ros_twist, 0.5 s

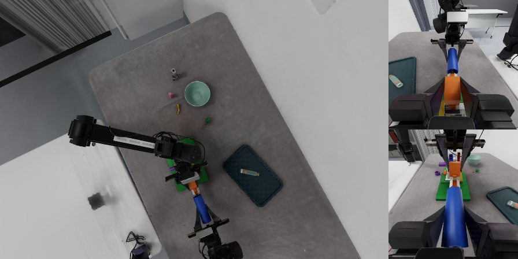R 329 -246 96, 10 86 -50, 99 -12 0, 38. L 342 -138 139, -11 -85 -52, -99 12 0, 30. Camera 413 -17 936, 5 10 -99, 88 -47 0

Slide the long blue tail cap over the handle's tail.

right_twist: {linear: {x: 0.000, y: 0.000, z: 0.000}, angular: {x: 0.00, y: 0.00, z: 0.00}}
right_gripper: {position: 0.000}
left_twist: {linear: {x: 0.004, y: 0.013, z: -0.004}, angular: {x: 0.08, y: 0.00, z: 0.01}}
left_gripper: {position: 0.000}
